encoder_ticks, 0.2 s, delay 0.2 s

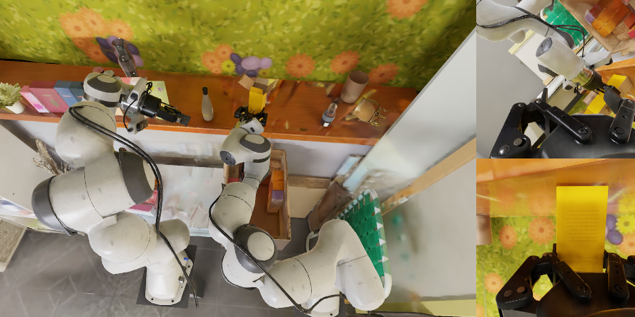R joints -69 -72 93 -128 -20 177 96, 627 -7 433, 93 -28 -23, 29 96 0, 61. L joints 24 -7 0 -124 -57 72 81, 420 238 563, -12 -93 -34, 72 15 -67, 88. Camera -148 35 1288, 51 2 -86, 7 -100 2
1264,1229,3108,589,1818,4066,3146,61,2327,1965,2050,632,1403,2871,2968,88

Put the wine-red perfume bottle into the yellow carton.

1264,1222,3106,588,1821,4068,3151,87,2327,1965,2050,632,1403,2871,2968,87
